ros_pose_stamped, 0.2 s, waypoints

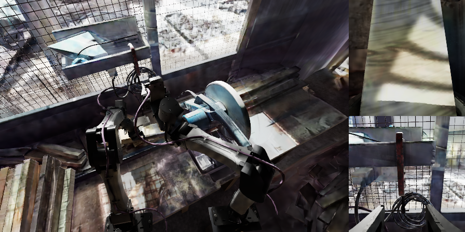R 400 98 446, 92 33 19, 34 -94 1, 40. L 430 190 76, 14 -43 -89, -94 -33 2, 70. Camera -106 30 875, 62 -3 -78, -7 -100 -2
right_pose: {position: {x: 0.3996, y: 0.0980, z: 0.4455}, orientation: {x: -0.625, y: -0.111, z: -0.761, w: 0.131}}
right_gripper: {position: 0.0396}
left_pose: {position: {x: 0.4300, y: 0.1905, z: 0.0763}, orientation: {x: 0.795, y: -0.560, z: 0.186, w: 0.141}}
left_gripper: {position: 0.0702}

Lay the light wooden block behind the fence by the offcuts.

right_pose: {position: {x: 0.3997, y: 0.0980, z: 0.4456}, orientation: {x: -0.625, y: -0.111, z: -0.761, w: 0.131}}
right_gripper: {position: 0.0402}
left_pose: {position: {x: 0.4310, y: 0.1895, z: 0.0801}, orientation: {x: 0.795, y: -0.560, z: 0.187, w: 0.141}}
left_gripper: {position: 0.0892}
